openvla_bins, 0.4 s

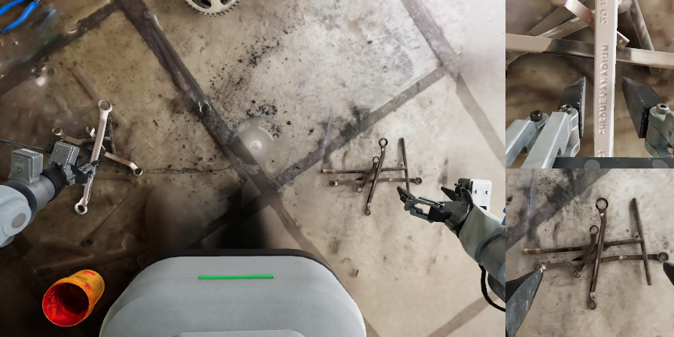R 374 43 610, -5 -40 92, 100 1 6, 101. L -433 -23 740, 3 -34 94, 96 28 7, 31. Camera 789, 6 4 -100

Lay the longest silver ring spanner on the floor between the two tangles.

128 128 128 128 128 128 255 128 128 128 129 128 129 0
